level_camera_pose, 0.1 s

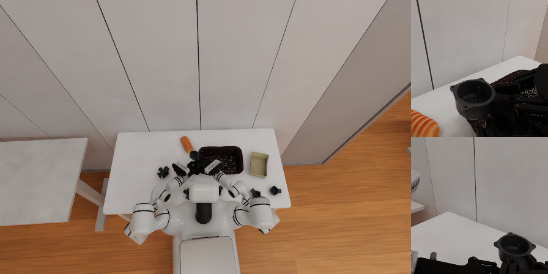R -40 1234 579, -62 36 70, 75 -1 66, 20. L -42 1274 559, 54 46 70, 80 -1 -61, 54. Camera 1444, 0 86 51, 100 0 0
R490808395438536570575499566020 L490818390554546570580499439054

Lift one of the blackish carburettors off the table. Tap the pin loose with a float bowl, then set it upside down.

R493810393439537570575499566000 L489819390553547571580500440013
